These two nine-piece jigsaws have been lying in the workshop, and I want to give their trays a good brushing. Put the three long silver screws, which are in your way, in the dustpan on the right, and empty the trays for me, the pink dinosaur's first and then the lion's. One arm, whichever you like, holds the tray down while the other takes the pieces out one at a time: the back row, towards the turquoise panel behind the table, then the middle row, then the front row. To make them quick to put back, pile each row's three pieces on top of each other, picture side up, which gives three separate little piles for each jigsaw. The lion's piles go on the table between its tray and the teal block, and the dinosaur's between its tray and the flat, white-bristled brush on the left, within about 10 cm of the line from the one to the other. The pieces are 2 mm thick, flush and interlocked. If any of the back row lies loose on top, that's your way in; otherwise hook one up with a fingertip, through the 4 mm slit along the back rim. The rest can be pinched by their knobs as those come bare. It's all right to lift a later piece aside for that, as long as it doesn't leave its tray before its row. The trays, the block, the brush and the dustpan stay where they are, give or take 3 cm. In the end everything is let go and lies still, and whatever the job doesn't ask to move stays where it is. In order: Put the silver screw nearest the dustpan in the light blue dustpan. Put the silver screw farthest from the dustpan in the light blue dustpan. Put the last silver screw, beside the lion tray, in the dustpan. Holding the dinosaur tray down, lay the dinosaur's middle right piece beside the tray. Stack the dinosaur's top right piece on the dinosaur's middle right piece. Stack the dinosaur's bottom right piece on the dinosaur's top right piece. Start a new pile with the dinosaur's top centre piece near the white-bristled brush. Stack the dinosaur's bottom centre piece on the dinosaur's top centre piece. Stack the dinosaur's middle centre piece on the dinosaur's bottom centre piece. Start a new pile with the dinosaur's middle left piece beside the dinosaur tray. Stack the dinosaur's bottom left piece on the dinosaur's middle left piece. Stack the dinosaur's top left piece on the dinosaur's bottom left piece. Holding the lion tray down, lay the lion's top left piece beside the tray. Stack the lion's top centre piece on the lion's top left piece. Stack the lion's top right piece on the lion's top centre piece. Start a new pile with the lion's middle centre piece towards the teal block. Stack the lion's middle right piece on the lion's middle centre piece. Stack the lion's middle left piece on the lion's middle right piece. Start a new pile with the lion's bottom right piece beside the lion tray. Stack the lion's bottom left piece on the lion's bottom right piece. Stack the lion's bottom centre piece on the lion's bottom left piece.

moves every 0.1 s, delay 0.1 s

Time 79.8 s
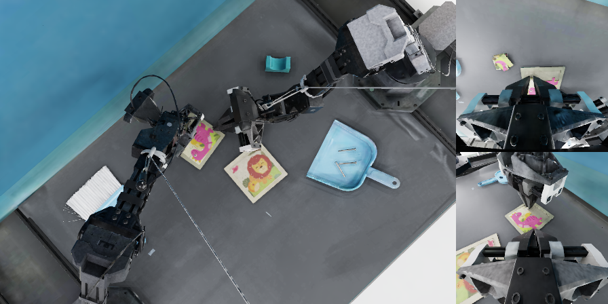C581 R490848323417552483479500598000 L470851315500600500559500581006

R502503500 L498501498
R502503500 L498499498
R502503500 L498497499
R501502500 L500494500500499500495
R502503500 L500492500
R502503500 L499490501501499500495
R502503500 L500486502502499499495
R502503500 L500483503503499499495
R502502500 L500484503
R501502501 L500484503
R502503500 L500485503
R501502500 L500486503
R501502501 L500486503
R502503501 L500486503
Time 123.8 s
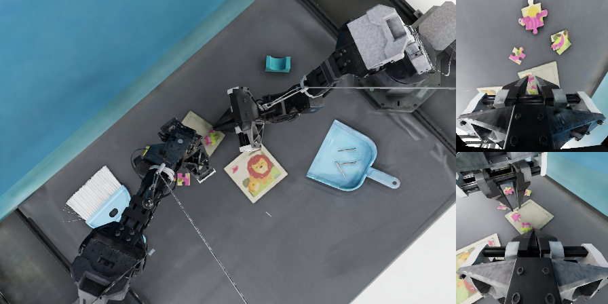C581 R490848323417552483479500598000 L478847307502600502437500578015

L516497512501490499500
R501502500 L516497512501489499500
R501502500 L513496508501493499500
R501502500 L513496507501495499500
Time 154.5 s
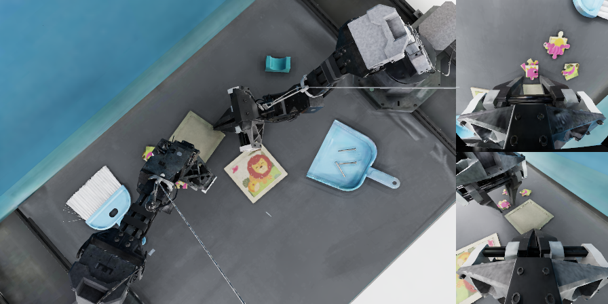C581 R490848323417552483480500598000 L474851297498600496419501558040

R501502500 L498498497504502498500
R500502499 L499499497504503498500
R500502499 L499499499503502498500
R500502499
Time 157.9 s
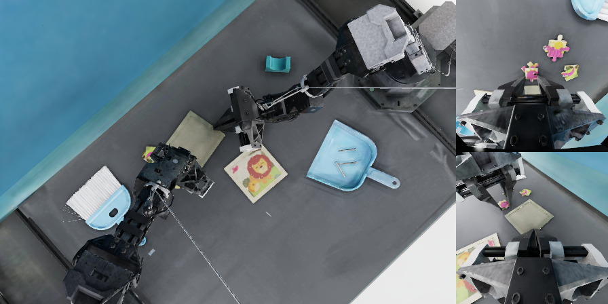C581 R490848323417552483480500598000 L473850296501600500420500560028

R501502500 L500495499
R501502500 L498497496500500500490
R501503500 L496498494
R501502500 L495500493
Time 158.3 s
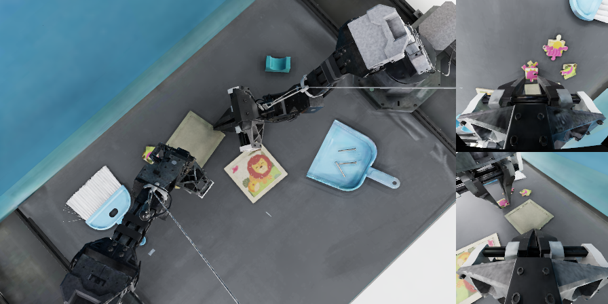C581 R490848323417552483480500598000 L473849295501600501420500560027

R501502500 L495499493499500501490
R501502500 L497501495
R501502500 L498500497
R500502499
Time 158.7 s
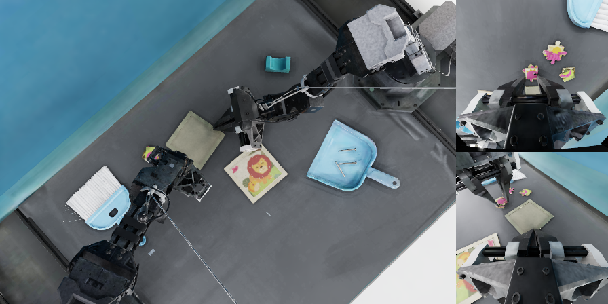C581 R490848323417552483480500598000 L472849293501600501420500560027

R500502500
R501502500
R501502499
R501502499
R501503500
R501502500
R501502500
R501502500
R500502500
R500502500
R501502500
R501502500
R501502500
R501503500 L500501500
R500502500 L499504500499500500490
L501503500
R501502500 L500506498498500501490
R500502500 L499506499499500501514
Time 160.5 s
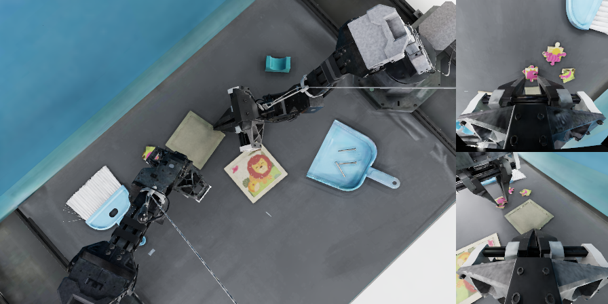C581 R490848323417552483480500598000 L472849293500600500420500560027

R501502499 L499506499499500501513
R501502500 L500505499499500500509
R500502499 L501505500
R501502500 L500506498
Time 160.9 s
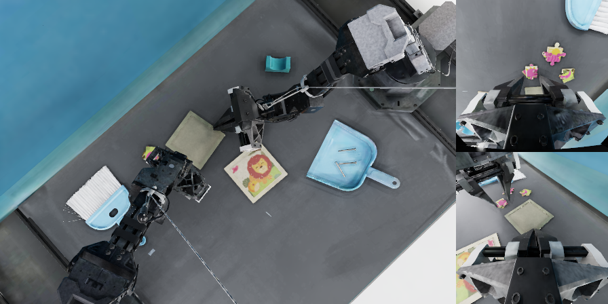C581 R490848323417552483480500598000 L472849293500600500420500560039

R501502500 L500505500
R501502499 L501500500
R500502500 L501495502501500500500
R500499499 L502489505503500499500
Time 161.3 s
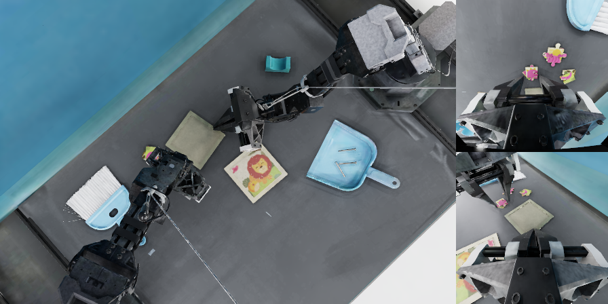C581 R490848323417552483480500598000 L471849292500600499420500560039

R498494499499500501500 L503484507505500498500
R497489498499500502500 L508482505505506502500
R495484497498500503500 L512483502504513508500
R494484498498500504500 L518484500504518511496
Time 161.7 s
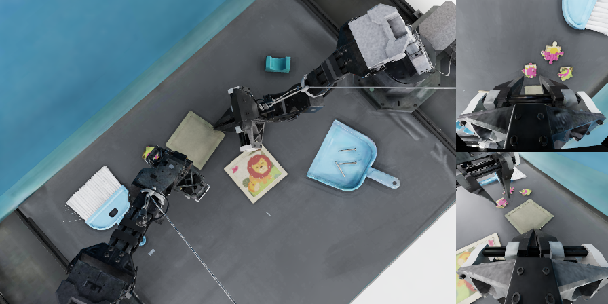C581 R491848323417553483480500598000 L472846293496600502424496565039

R494485498498500504500 L522484500504519512500
R493485497498500504500 L520487501504519513494
R493485497499500504500 L518490500503518513500
R492485497498500504500 L518493499502519513495
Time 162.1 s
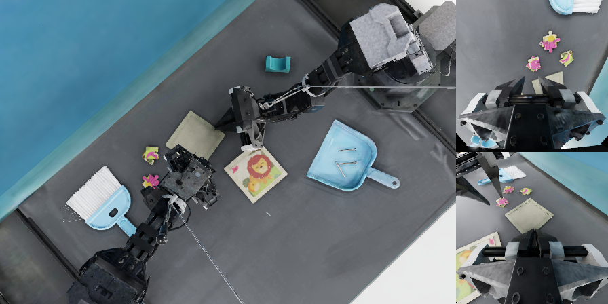C581 R491848323418554483480500598000 L478842292482598507442483579033

R492485497498500504500 L519494499503519513500
R494488497499500504500 L519495499503520514500
R495492498 L520496499503520514500
R496494498 L520496500502520514495
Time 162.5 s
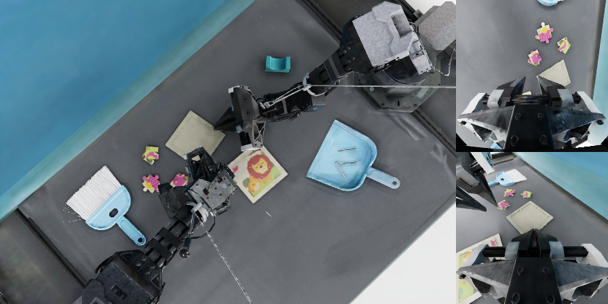C581 R491846323416552482480501598000 L483841291469594515464474589030

R496495498 L521497500502520513495
R497496498 L521497499503520514494
R498498500 L521496500503520514500
R504493496499497494514 L522495499503520513495
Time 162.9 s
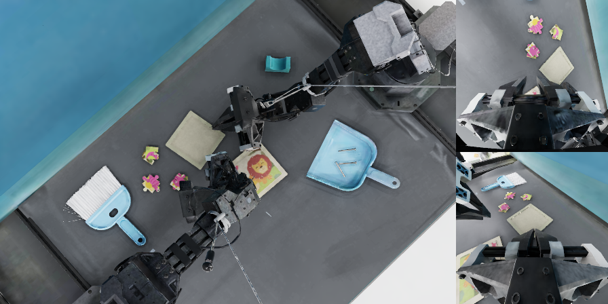C581 R490845323416551482480501598000 L489842290459588525489468594023

R510486493499493487507 L522496499503519513500
R515486490501491483507 L521495499503520513500
R516488492504491482500 L522495499503520514500
R517493492507492482506 L522496499503520514495
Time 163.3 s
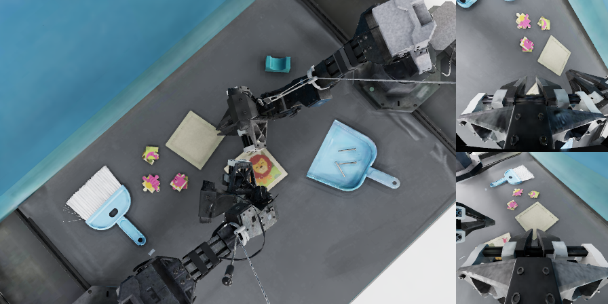C581 R494840318428564474470505595009 L495841289452580536515467593020

R518496492510492483500 L522497499503520514495
R519499491511492483506 L523496499503520513494
R520501487511491483500 L522497499503519513500
R519502487511490483506 L522496499503519513495
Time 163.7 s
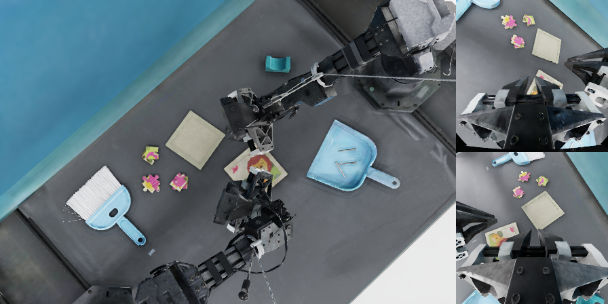C581 R501839315445580477462500593016 L502842288450571549541470586013

R519502487510490483500 L522496498503520514500
R519503488510491483506 L523497499503520514500
R519504487510491483500 L523497499503520513500
R519507489511491483505 L523498499503520513500
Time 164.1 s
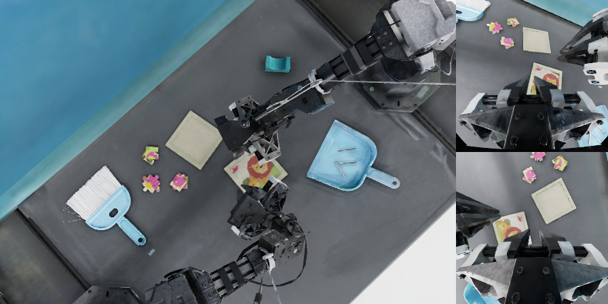C581 R507838311464591482452498588023 L508842287451562561564477574010

R519509489511491482500 L524498499504520513500
R516510492510492483506 L522499499504519512500
R514509494509493485500 L521499498503517510500
R512508495508494487500 L517499498502514509500
